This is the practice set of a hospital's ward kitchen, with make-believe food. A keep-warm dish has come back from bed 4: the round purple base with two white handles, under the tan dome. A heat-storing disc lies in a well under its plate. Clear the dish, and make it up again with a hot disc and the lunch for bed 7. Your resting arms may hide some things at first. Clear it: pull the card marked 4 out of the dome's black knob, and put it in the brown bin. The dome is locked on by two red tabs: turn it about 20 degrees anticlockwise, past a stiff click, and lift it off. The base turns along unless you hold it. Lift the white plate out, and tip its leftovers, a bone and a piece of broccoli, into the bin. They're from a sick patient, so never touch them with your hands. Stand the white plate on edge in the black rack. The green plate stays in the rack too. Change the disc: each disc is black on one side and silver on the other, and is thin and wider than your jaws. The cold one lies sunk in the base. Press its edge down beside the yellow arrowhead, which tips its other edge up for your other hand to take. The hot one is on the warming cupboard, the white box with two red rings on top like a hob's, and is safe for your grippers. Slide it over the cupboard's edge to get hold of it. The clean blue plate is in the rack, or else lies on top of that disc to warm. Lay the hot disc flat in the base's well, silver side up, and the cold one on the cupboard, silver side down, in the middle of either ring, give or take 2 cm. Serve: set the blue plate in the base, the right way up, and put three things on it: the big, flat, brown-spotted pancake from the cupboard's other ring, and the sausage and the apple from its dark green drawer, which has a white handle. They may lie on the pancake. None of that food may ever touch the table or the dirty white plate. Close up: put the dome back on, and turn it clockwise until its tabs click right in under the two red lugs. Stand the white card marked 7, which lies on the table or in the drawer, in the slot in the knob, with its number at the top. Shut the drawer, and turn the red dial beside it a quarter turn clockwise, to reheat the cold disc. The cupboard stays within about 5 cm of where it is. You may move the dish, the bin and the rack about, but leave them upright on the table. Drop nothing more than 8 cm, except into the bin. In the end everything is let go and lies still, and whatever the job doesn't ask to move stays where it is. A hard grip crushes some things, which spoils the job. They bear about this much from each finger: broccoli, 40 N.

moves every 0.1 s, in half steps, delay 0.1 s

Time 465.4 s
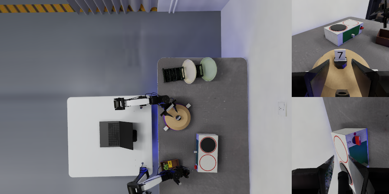C589 R586965112591541499460589521028 L553960220568536436431501428047

hold
hold
hold
hold
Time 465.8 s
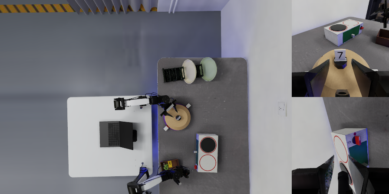C589 R586965112591541499460589521028 L553960220568536436431501428047

done
